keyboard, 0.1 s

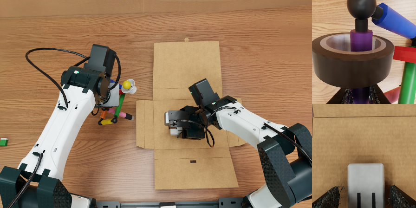R 73 867 240, -49 87 -3, -5 0 100, 46. L -165 738 299, -8 97 24, 100 8 3, 14. Camera 895, -1 93 36, 100 1 0

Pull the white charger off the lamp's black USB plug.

R> r11 L> x14
